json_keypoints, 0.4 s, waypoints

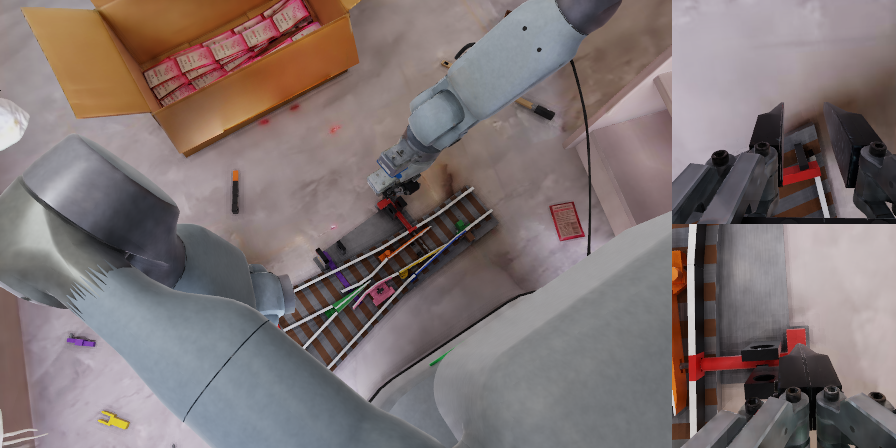R 362 -67 72, -1 26 -97, 100 5 0, 0. L 312 328 106, 13 22 -97, 94 -35 5, 25. Camera 151 199 1089, 21 -14 -97, -55 -84 0
{"right": {"points": [363.6, -97.7, 188.0, 351.9, -67.4, 72.1, 371.8, -66.3, 72.1]}, "left": {"points": [296.6, 302.3, 221.8, 333.7, 320.4, 106.9, 291.1, 336.1, 104.6]}}

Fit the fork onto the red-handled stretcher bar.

{"right": {"points": [363.9, -97.4, 188.2, 352.1, -67.1, 72.3, 372.1, -66.0, 72.2]}, "left": {"points": [306.5, 369.1, 178.1, 354.0, 403.9, 71.0, 314.1, 426.5, 70.5]}}
